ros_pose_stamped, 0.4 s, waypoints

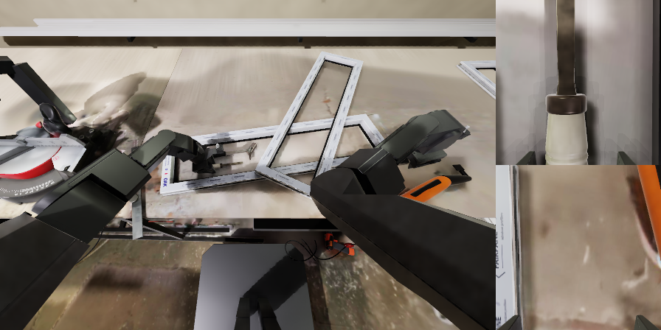R 505 -496 162, 6 -33 -94, -99 -16 0, 59. L 557 175 18, 5 -39 -92, -99 -16 2, 43. Base. Camera 217 27 626, 50 0 -87, 0 -100 0
right_pose: {position: {x: 0.5054, y: -0.4961, z: 0.1624}, orientation: {x: 0.750, y: -0.639, z: 0.131, w: 0.110}}
right_gripper: {position: 0.0591}
left_pose: {position: {x: 0.5567, y: 0.1749, z: 0.0181}, orientation: {x: 0.748, y: -0.633, z: 0.149, w: 0.137}}
left_gripper: {position: 0.0427}
base: {forward: 0.0000, left: 0.0000, turn_left: 0.000}

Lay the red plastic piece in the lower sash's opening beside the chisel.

right_gripper: {position: 0.0600}
left_pose: {position: {x: 0.5573, y: 0.1832, z: 0.0716}, orientation: {x: 0.757, y: -0.618, z: 0.158, w: 0.139}}
left_gripper: {position: 0.0435}
base: {forward: 0.0000, left: 0.0000, turn_left: -0.001}
